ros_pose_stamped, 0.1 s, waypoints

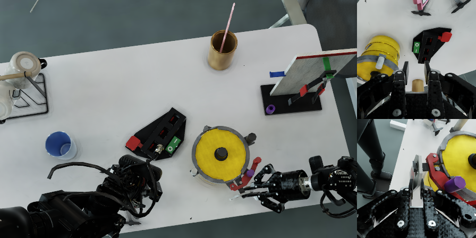R 255 -195 111, 5 75 -66, 97 13 22, 16. L 325 80 235, 34 -26 -91, 61 80 0, 29. Camera 184 16 1219, 27 -4 -96, -14 -99 0
right_pose: {position: {x: 0.2549, y: -0.1954, z: 0.1107}, orientation: {x: -0.566, y: -0.715, z: -0.338, w: 0.231}}
right_gripper: {position: 0.0156}
left_pose: {position: {x: 0.3255, y: 0.0804, z: 0.2346}, orientation: {x: 0.312, y: 0.925, z: -0.070, w: 0.206}}
left_gripper: {position: 0.0293}

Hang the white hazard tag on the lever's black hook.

right_pose: {position: {x: 0.2521, y: -0.2238, z: 0.1225}, orientation: {x: -0.567, y: -0.715, z: -0.338, w: 0.230}}
right_gripper: {position: 0.0162}
left_pose: {position: {x: 0.3253, y: 0.0805, z: 0.2345}, orientation: {x: 0.313, y: 0.925, z: -0.067, w: 0.203}}
left_gripper: {position: 0.0305}
